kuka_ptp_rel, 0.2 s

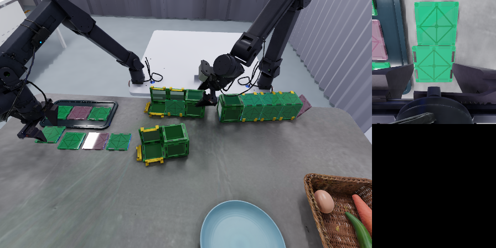R joints -32 125 103 -65 2 58, 369 -524 40, 0 1 -100, 100 2 0, 70. L joints -47 87 46 -14 27 37, 185 -11 76, -2 -67 -74, 100 -3 0, 81. Camera 787 -32 560, -69 -3 -73, -5 100 1

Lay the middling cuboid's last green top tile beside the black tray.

R: PTP_REL {A1 -0.37, A2 1.40, A3 1.11, A4 0.35, A5 -0.01, A6 -0.48}
R: GRIP(49.5)
L: GRIP(49.8)
